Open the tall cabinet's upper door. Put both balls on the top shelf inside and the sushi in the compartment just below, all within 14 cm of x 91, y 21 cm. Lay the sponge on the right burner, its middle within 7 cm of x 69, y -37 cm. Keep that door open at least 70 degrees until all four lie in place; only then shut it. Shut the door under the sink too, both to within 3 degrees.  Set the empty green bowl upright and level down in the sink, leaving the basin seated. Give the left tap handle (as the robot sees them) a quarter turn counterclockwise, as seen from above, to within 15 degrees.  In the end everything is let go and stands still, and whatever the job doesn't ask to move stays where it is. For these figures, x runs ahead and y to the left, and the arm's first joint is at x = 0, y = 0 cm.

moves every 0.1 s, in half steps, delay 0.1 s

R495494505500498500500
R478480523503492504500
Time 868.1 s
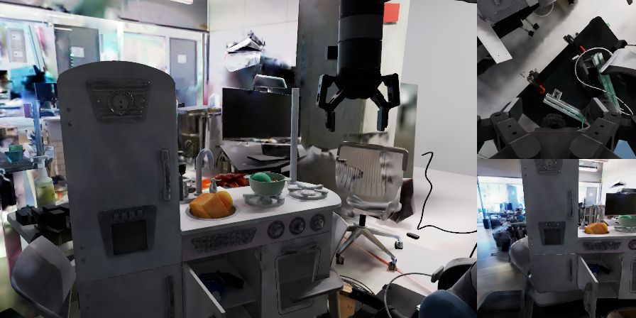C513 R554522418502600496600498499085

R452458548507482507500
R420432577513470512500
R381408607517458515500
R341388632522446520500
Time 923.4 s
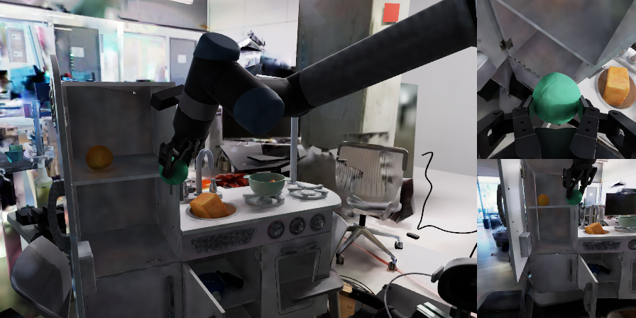C513 R464547444465584542552480583051

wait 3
R483500516503504504490
R439492553507518517490
R381486597515536534490
R325486635520552551490
R293492649523562565490
R332498617517550556490
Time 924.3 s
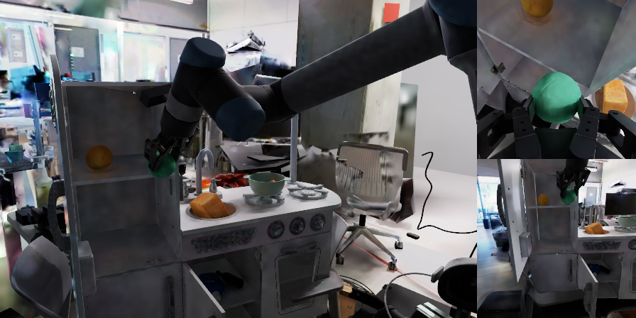C513 R449544457460575553567484573051

R343508601515546556490
R380514573511536545490
R416514547507524533490
R446514527504516520490
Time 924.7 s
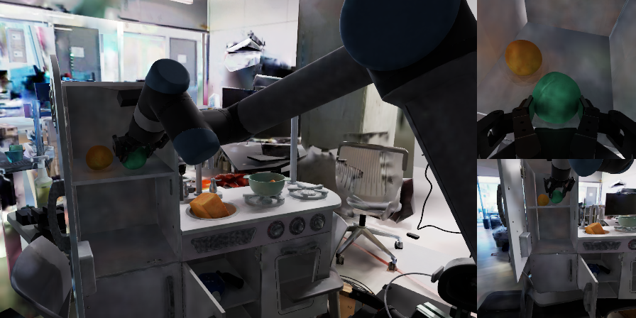C513 R432544469456562565581497558051

R468512514502508512490
R483512505501504504490
R488510502
R492510500
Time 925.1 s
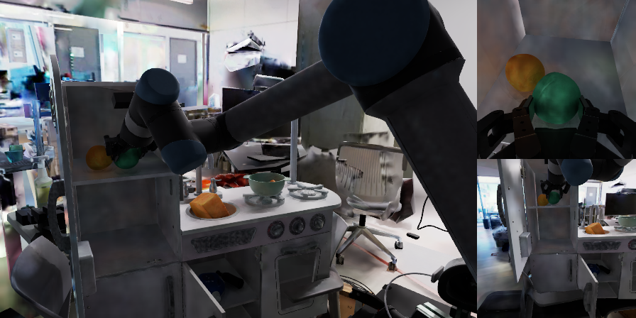C513 R429545470455559567583500555051

R494508499
R498506498
R500504498
hold
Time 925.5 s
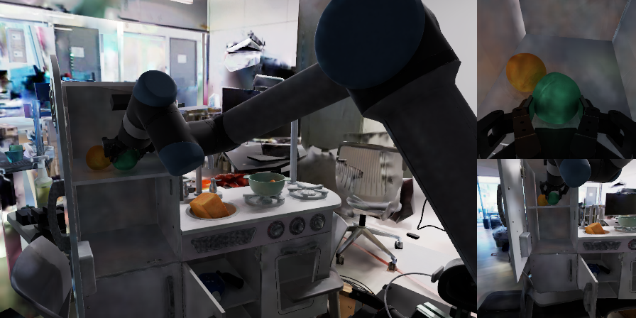C513 R428546470456559567583500555051

hold
hold
hold
R502500500500500500530
R502500500500500500530
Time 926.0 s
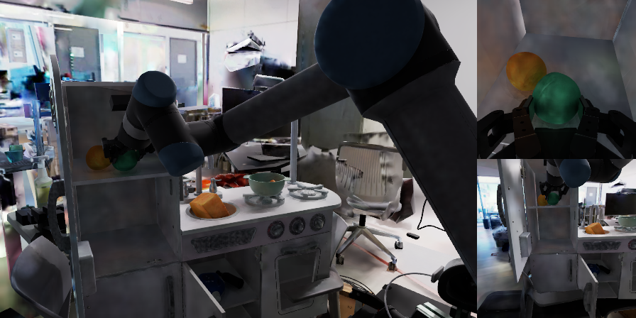C513 R428546470456559567583500555051

R502498500500500500530
R500498500500500502530
R500496502500500502525
R500496502500500502511
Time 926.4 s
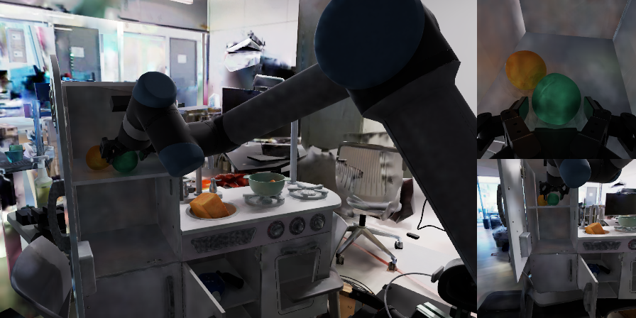C513 R428546470456559567583500555081

R500496502
R500496502
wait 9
R505492495500500498500
R523474481495504497500
R547452462491508494500
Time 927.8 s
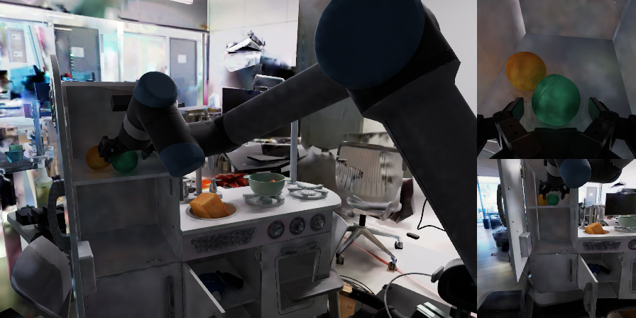C513 R428545470456559567583500555081

R581428437485512489500
R615406410480518484500
R649394387478520480500
R676390369477524478500
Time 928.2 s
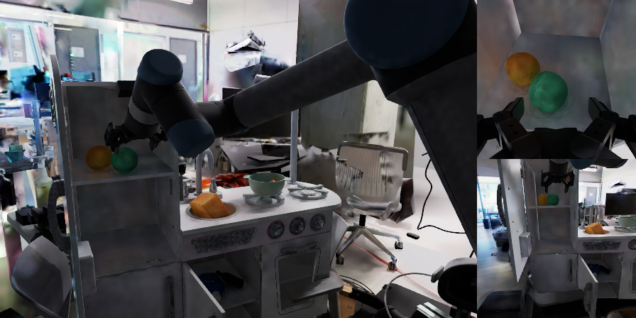C513 R438536463462565566587500550081

R696394357477524476500
R655422388484518481500
R657432387484518483500
R650444395486516482500
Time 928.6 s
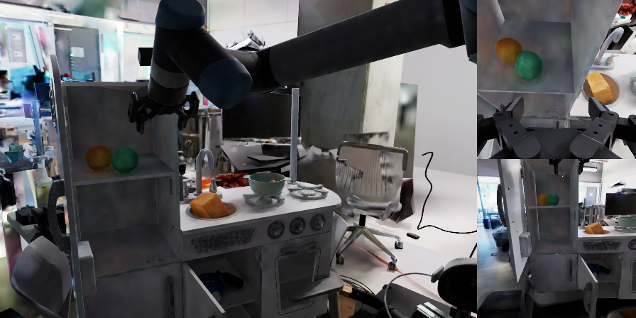C513 R459523448474574563591496542081

R642454402489516484500
R617466420491512485500
R580480443494508491500
R548490464497506495500
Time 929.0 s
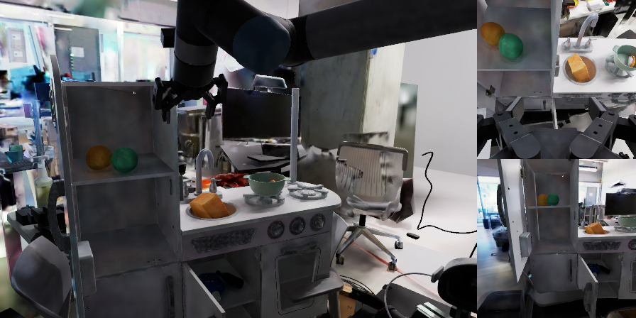C513 R475517437482578560593492537081

R525498481
R512502489
R505504493
R501504496
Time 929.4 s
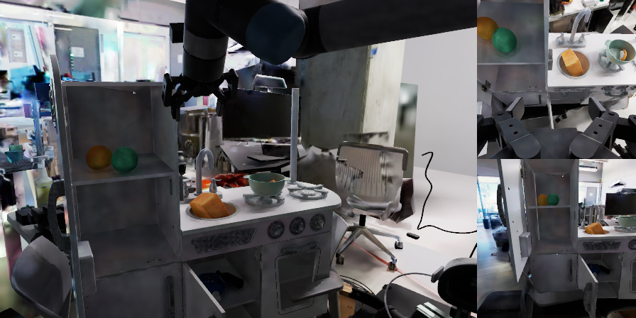C513 R478517435484578560593492535081

R501504496
R500504498
hold
hold
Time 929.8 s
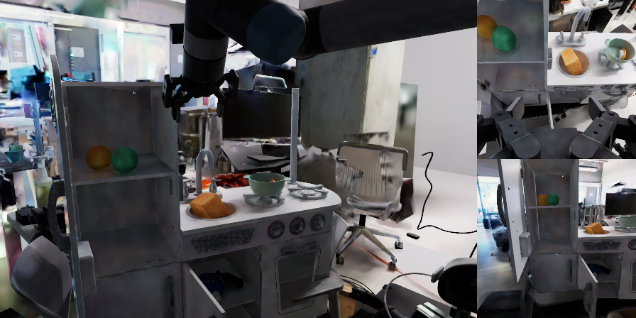C513 R478517435484578560593491535081

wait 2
R499504515498500498500
R498514553492506491500
R500534614487512484500
R508560686476520474500
R528590755465528468500
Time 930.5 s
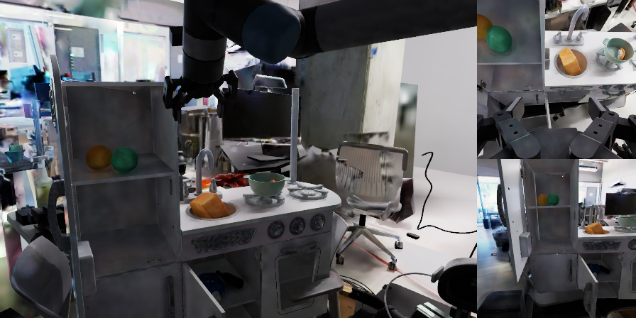C513 R478519442489581558594489533081

R529580719470524473500
R557602756464530471500
R550582690471522479500
R584608730462528475500
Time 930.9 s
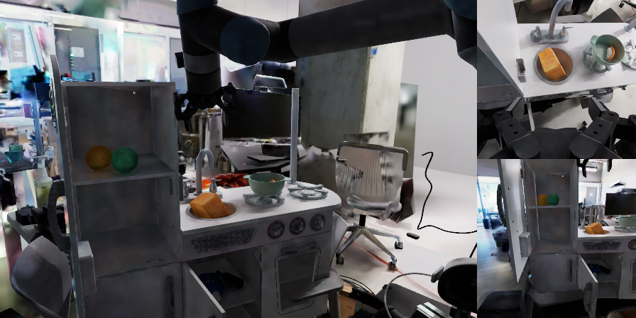C513 R483529471506588547595481524081

R570586676470522482500
R608614715461528479500
R588592664471520485500
R626616693462526485500
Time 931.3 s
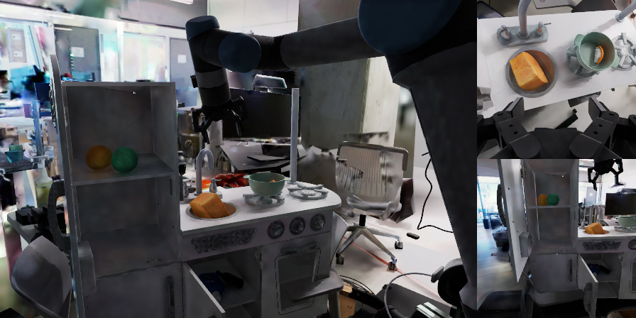C513 R492540494517593533595476517081

R601594647471520489500
R633614665463524489500
R651622666461526489500
R626602632468522492500
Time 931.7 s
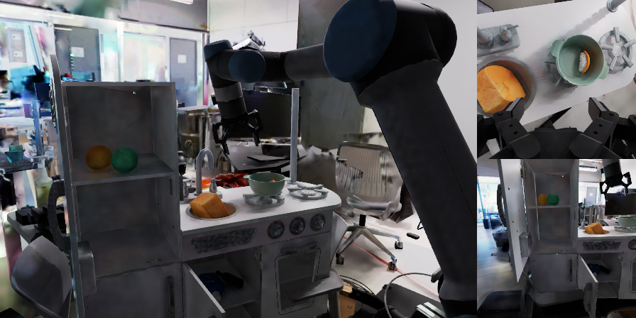C513 R506551514525595519595473512081

R627598617470522494500
R603580588476516494500
R573560561483512497500
R547542540487508498500
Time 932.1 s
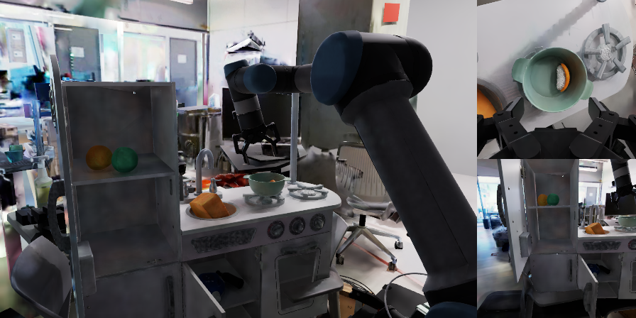C513 R520561527528596506596471507081

R527528523494504499500
R515520513
R507514507
R505512505
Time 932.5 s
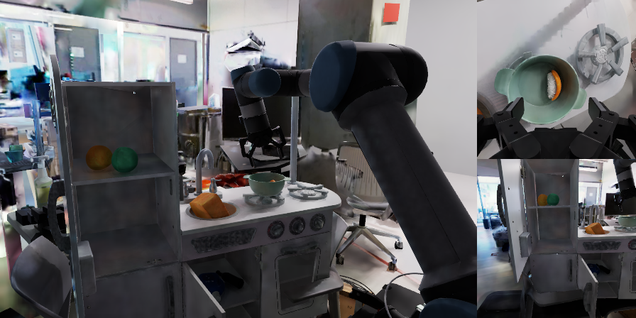C513 R523563529529596503596471507081

R503512504
R501508504
R500506502
hold
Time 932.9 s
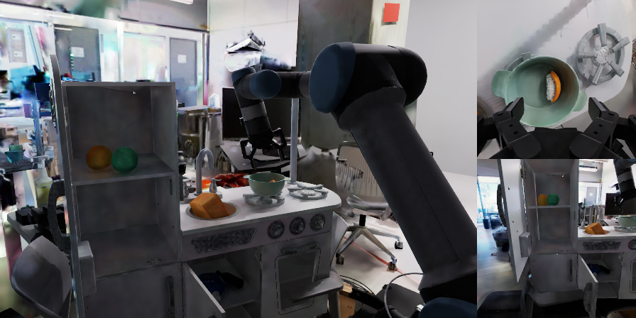C513 R524565529529596503596471507081

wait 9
R500496500
R500496500
R500496500
R500496500
R500496500
R500496500
R500496500
R500508500500502500460
R502520500498504498460
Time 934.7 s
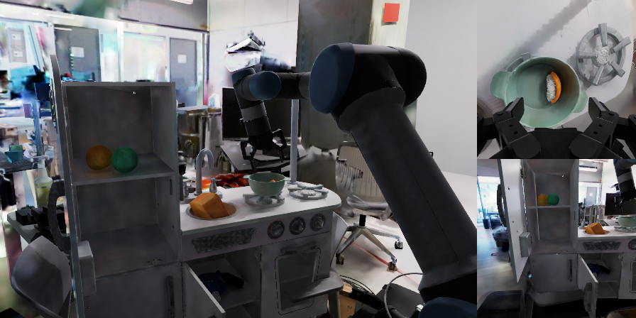C513 R524565529529596503596471507081

R504532499498506498460
R506536499498506498490
R506542499498504498469
R508546498498504498483
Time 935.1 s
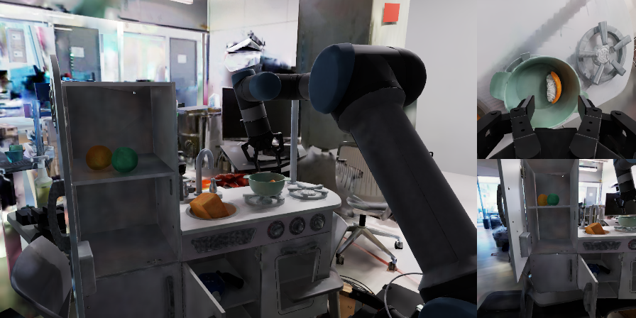C513 R524566529529596502596471505042

R510548500
R511550502
R513552502
R515556503
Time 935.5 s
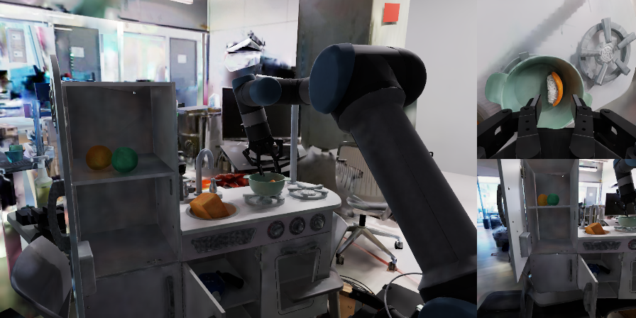C513 R525570529529596502596471504038

R517560503
R517556503
R515548501
R513542502
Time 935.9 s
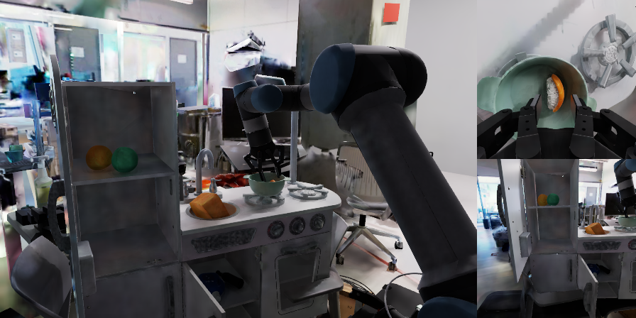C513 R526575529529596502596471504038

R511536502
R509530502
R509526502
R507524503
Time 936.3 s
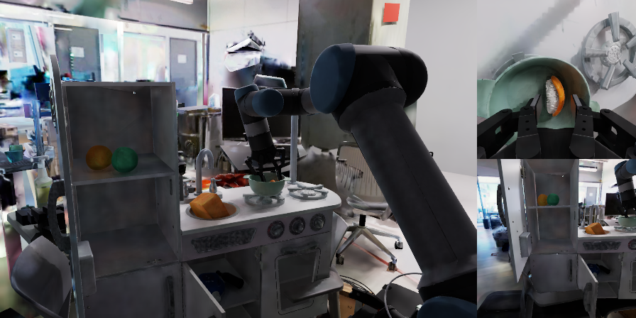C513 R527577529529596502596471504038

R506522501498500498462
R506520501498500498462
R504520501498500498462
R504518501
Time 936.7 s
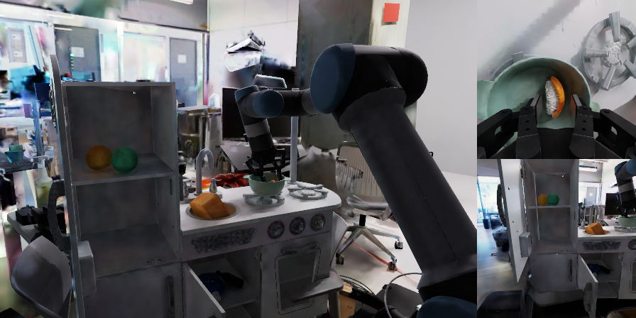C513 R527578529529596501596471504026

R504514501500500498474
R502512500498500500478
R502512500498500500478
R502512498498500500478
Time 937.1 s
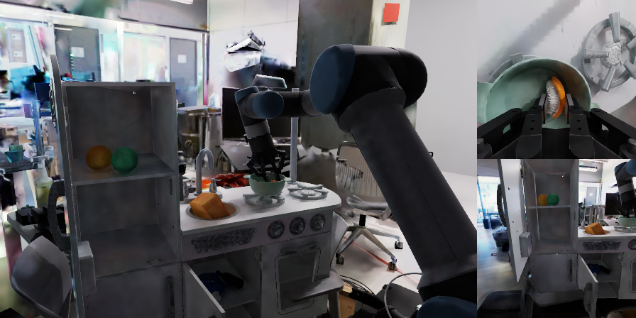C513 R527578529530596502595470504022

R502512498
R502510498
R502510498
R502510498
R501470496
R501430496
R499408484501514506490
R495392474506524511490
R490390461510536520490
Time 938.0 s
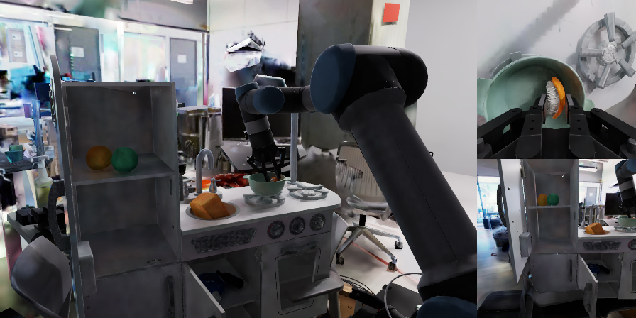C513 R527573529529596500596471502022

R486394452515546526490
R485400444516552529490
R484406440516556529490
R487426454513544524490
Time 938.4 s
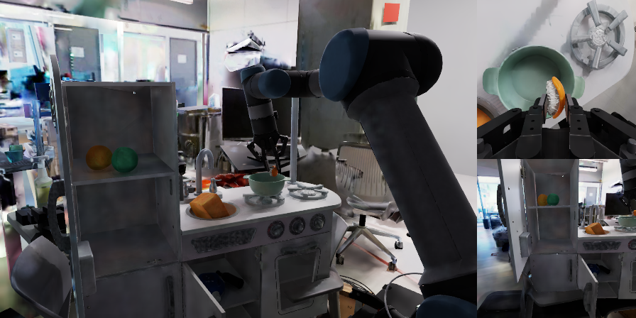C513 R526562523520598500597481482022

R489444467509530516490
R494460481506516511490
R496470489505508505490
R498476492505504503490
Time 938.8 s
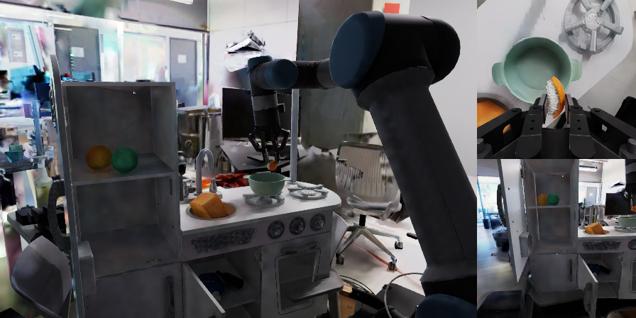C513 R525558519514599501595487470022

R499478496
R497482496
R498486498
R498492498
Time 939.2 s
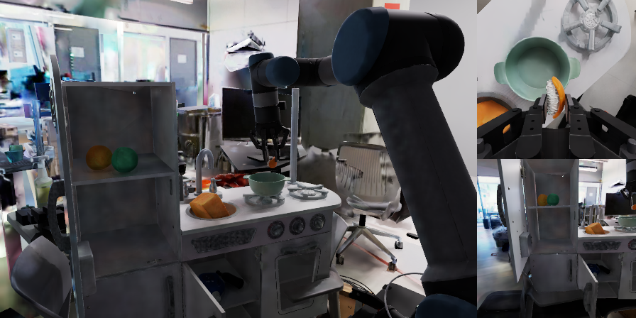C513 R525556519513599503594489469022

hold
hold
R498504500
R498504500
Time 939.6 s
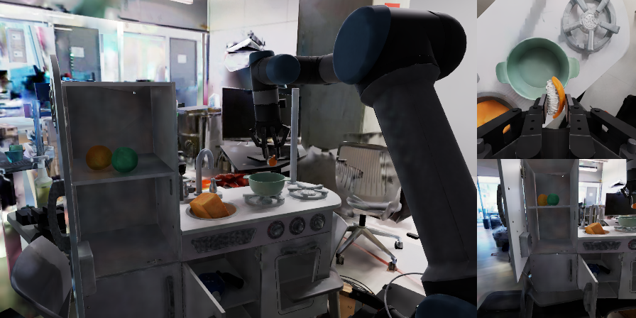C513 R525555519513599503594489469022

R500504500
R500504500
R500504500
R500504500
R500504502
R500504502
R500504502
R500504502
R500504500
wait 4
R488506492
R457522470504504499490
R411544434510508498490
R363570387518512498490
R326588335526516499490
R355570356525514501490
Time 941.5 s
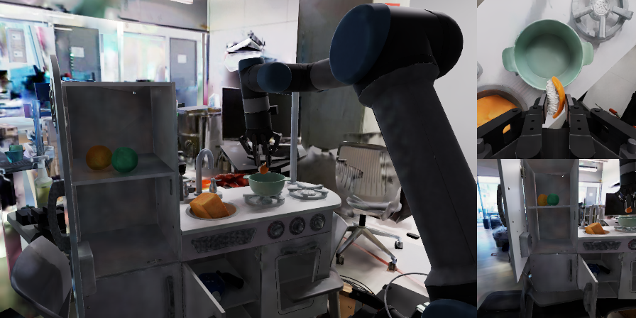C513 R513563510514599506593489465022

R346578319527516505490
R347584284530518508490
R381564322526514507490
R383570291529516511490
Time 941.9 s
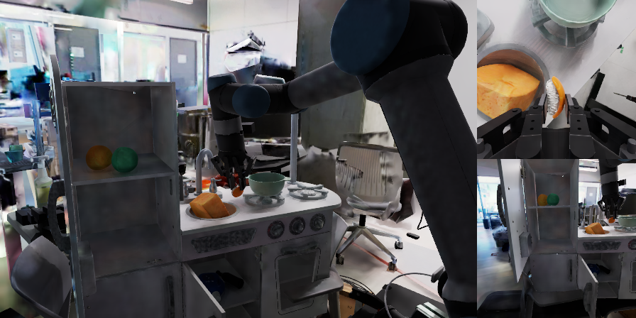C513 R494574488514598516591494458022

R396570276529516513490
R423552319523514512490
R434550313523514514490
R452542330519512515490
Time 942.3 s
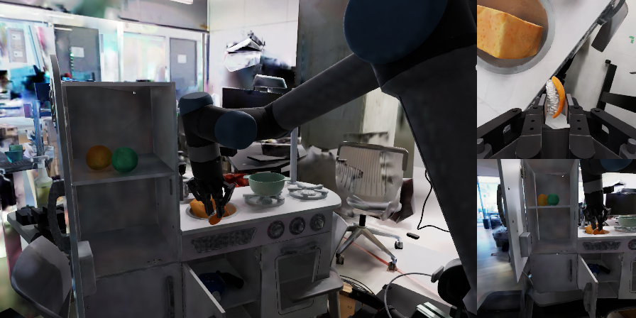C513 R482583464512596525588502452022

R466532358517510513490
R478518398512506510490
R488506439508504509490
R496496468505502505490
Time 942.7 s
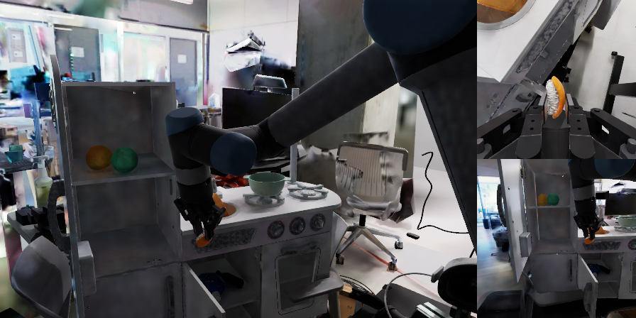C513 R478588448509595531586508449022

R497490484
R498488492
R499486496
R500488498
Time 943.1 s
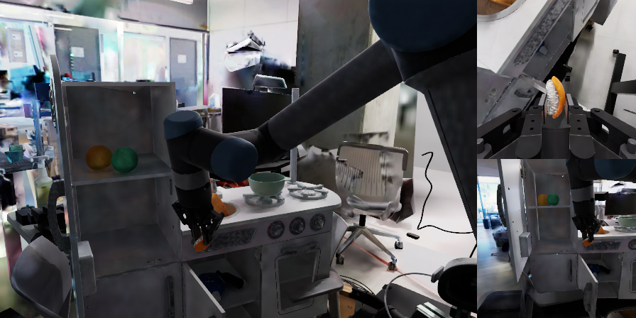C513 R478588446508595531586510449022

R500490500
R500494502
hold
hold
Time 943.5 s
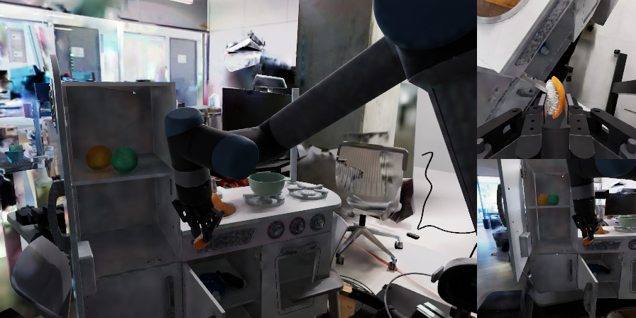C513 R478587446507594532585511449022

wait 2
R487506509503502504490
R449512529509510513490
R394524554518520529490
R336540577527532546490
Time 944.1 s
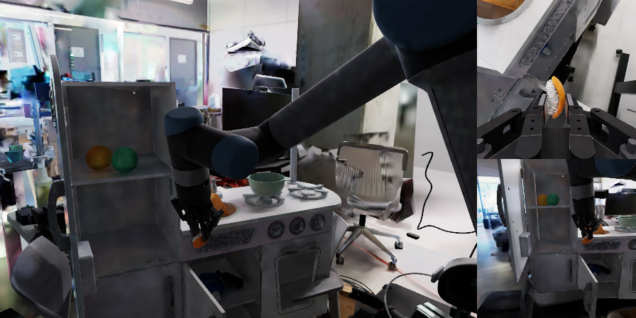C513 R475587448505594534584515448022

R286556592533542563490
R258568593535548575490
R306558571527538562490
R310564558523538567490
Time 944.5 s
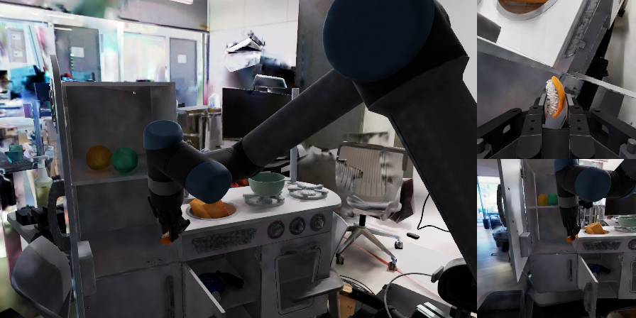C513 R449592459488587548566543439022

R323566545521534565490
R338568534517532564490
R370560524512526553490
R411548512507518537490
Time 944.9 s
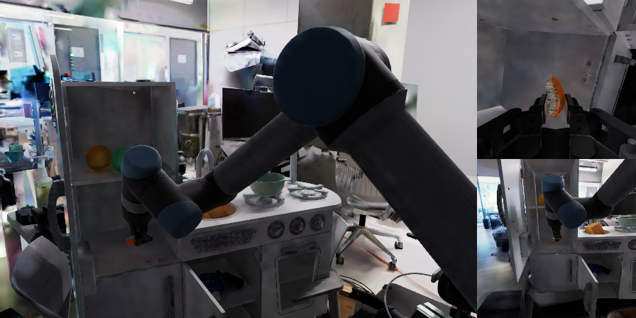C513 R429598465473577558543563436022

R448536504504510522490
R474526501502504510490
R487522498
R493518497
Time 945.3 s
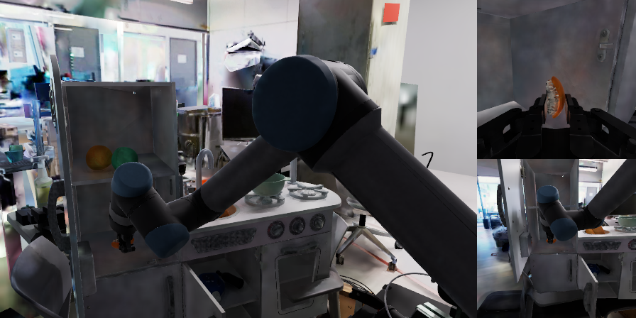C513 R423600466468573561534568435022

R495518497
R497516496
R500512498
R500506500
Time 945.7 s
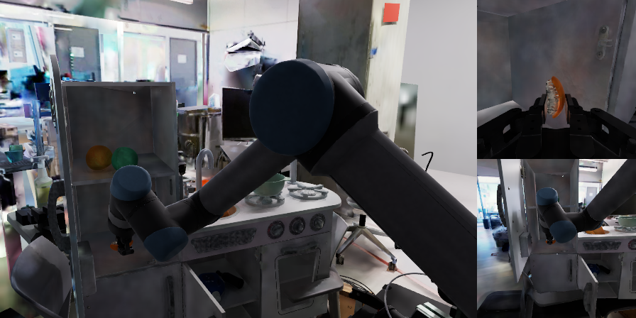C513 R423602466469573560534568435022

hold
hold
hold
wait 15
R497508505
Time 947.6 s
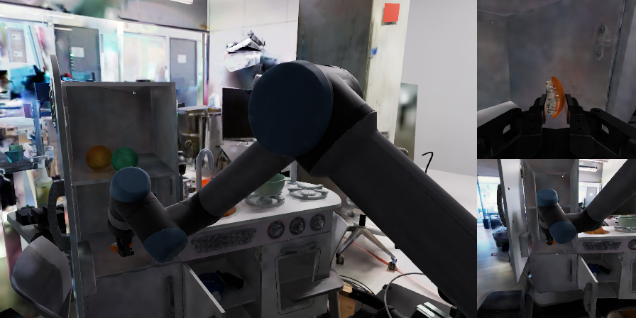C513 R423602466469573560535568435022

R494516511
R493524516
R492532520
R492538520
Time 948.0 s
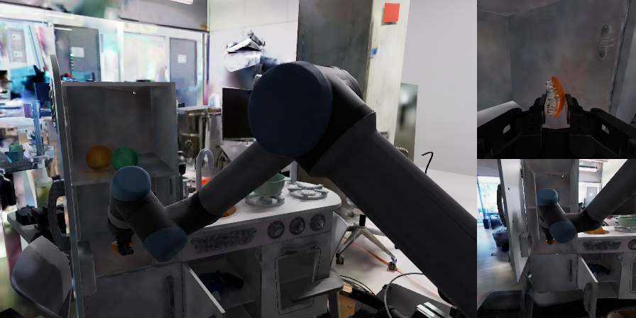C513 R422602467468573561534568436022

R493538518
R494536513
R496534511
R497530507498500498514
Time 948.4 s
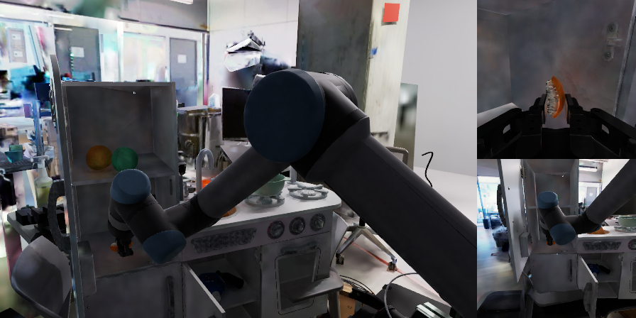C513 R421604469468573561534569436022

R499528504498500498514
R500526502498500498514
R500524500500500498514
R500524500500500498511
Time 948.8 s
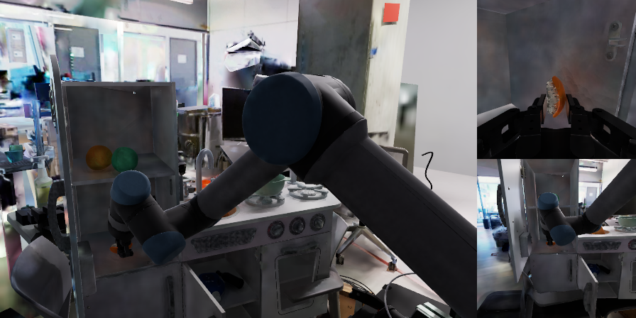C513 R421605470468573561534569435036

R500522500
R500520500
R502514498
R502508498
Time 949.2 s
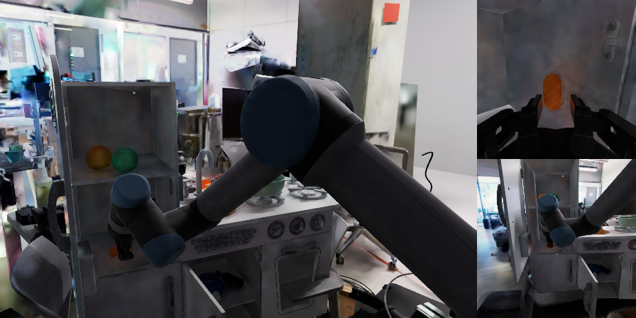C513 R421607470468573560534568435036

hold
hold
hold
R508476480
R515456462
